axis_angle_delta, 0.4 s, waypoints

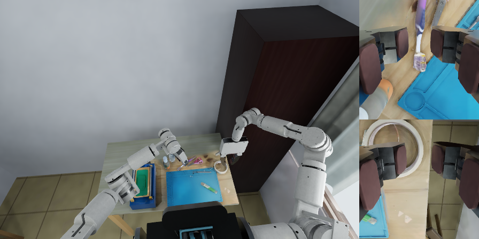R 549 -338 65, 0 0 -100, -5 -100 0, 45. L 598 -19 63, 15 -22 -97, -82 -57 0, 41. Camera -77 33 1257, 67 -4 -74, -10 -99 -3

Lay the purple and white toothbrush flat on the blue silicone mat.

right position: 0.0 0.0 0.0; rotation: -0.09 -0.51 -0.85 0.1; gripper: 4.2
left gripper: 3.8
